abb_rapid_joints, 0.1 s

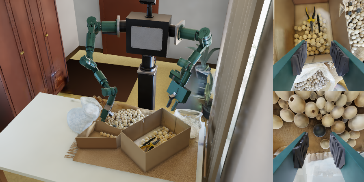R joints -38 89 29 -37 34 90 -41, 439 -229 41, -2 -34 -94, 100 0 -2, 35. L joints 42 108 -98 -102 7 123 29, 466 265 263, 34 -32 -88, -68 -73 1, 40. Camera 1853 384 1335, -80 -20 -56, -24 97 0
T_ROB_R: MoveAbsJ [-37.7,88.8,29.4,-37.3,34.1,90.3,-41.3], vmax, fine, tool0;
T_ROB_R: g_MoveTo 34.9;
T_ROB_L: MoveAbsJ [42.1,107.5,-98.0,-102.0,6.7,123.1,28.9], vmax, fine, tool0;
T_ROB_L: g_MoveTo 39.8;

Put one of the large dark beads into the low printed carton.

T_ROB_R: MoveAbsJ [-38.1,89.3,29.6,-35.7,33.6,88.8,-42.0], vmax, fine, tool0;
T_ROB_R: g_MoveTo 33.2;
T_ROB_L: MoveAbsJ [42.2,107.6,-97.9,-101.7,6.8,123.2,28.9], vmax, fine, tool0;
T_ROB_L: g_MoveTo 40.2;
